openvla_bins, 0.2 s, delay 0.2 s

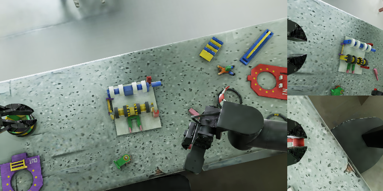R 166 182 949, -5 43 90, -93 -34 11, 16. L -352 67 827, 52 4 85, 41 86 -29, 26. Camera 1018, 0 -31 -95

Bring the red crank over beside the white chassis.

113 131 128 128 120 102 0 128 128 128 128 128 128 66
